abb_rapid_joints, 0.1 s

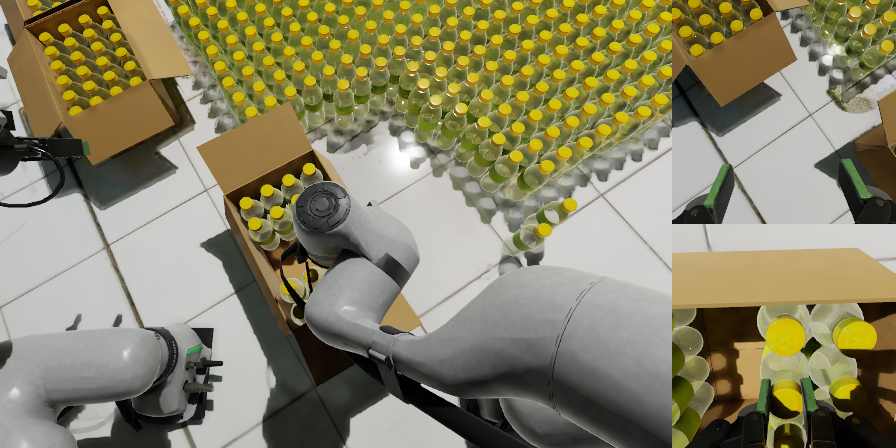R joints 32 -13 30 -149 10 137 116, 200 -14 180, 0 -1 -100, -87 -50 1, 30. L joints 5 -63 7 -161 2 127 10, 349 446 403, 48 1 -88, 1 -100 0, 91. Camera 59 -45 929, 28 4 -96, 1 -100 -4
T_ROB_R: MoveAbsJ [32.1,-13.2,30.1,-149.1,9.7,136.8,116.5], vmax, fine, tool0;
T_ROB_R: g_MoveTo 29.8;
T_ROB_L: MoveAbsJ [4.6,-63.0,6.8,-160.8,2.5,126.7,9.8], vmax, fine, tool0;
T_ROB_L: g_MoveTo 90.8;

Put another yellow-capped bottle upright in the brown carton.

T_ROB_R: MoveAbsJ [31.9,-12.1,30.5,-150.0,9.1,139.5,117.0], vmax, fine, tool0;
T_ROB_R: g_MoveTo 0.5;
